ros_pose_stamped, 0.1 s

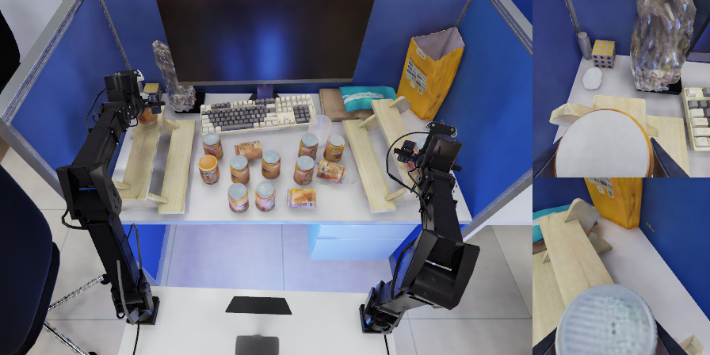R 412 -451 214, 81 -29 -50, -34 -94 0, 63. L 569 392 214, 81 13 -57, 16 -99 0, 63. Camera -181 -23 925, 56 2 -83, 4 -100 1
right_pose: {position: {x: 0.4121, y: -0.4511, z: 0.2139}, orientation: {x: 0.854, y: -0.150, z: 0.491, w: 0.085}}
right_gripper: {position: 0.0632}
left_pose: {position: {x: 0.5695, y: 0.3925, z: 0.2143}, orientation: {x: -0.884, y: -0.070, z: -0.461, w: 0.038}}
left_gripper: {position: 0.0634}

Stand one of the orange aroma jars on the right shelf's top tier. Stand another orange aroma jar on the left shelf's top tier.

right_pose: {position: {x: 0.4114, y: -0.4504, z: 0.2058}, orientation: {x: 0.854, y: -0.150, z: 0.491, w: 0.085}}
right_gripper: {position: 0.0226}
left_pose: {position: {x: 0.5704, y: 0.3918, z: 0.2072}, orientation: {x: -0.883, y: -0.071, z: -0.462, w: 0.038}}
left_gripper: {position: 0.0227}
